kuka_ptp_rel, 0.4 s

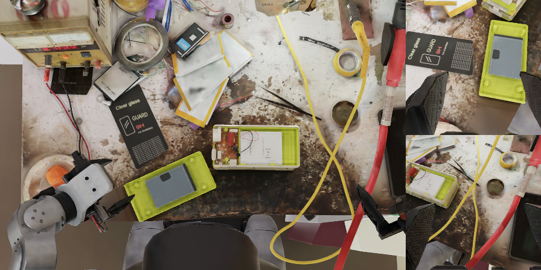R joints 26 -40 -72 -46 32 71 69, 162 -276 194, 74 32 -59, 37 -93 -5, 82. L joints 23 43 26 -56 -14 51 -63, 166 143 111, 42 -60 -68, -82 -57 0, 66. Camera 101 3 977, 16 0 -99, 1 -100 0

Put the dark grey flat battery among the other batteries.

L: PTP_REL {A1 -10.79, A2 -1.03, A3 -28.51, A4 3.14, A5 8.84, A6 2.62, A7 12.46}
L: GRIP(65.6)
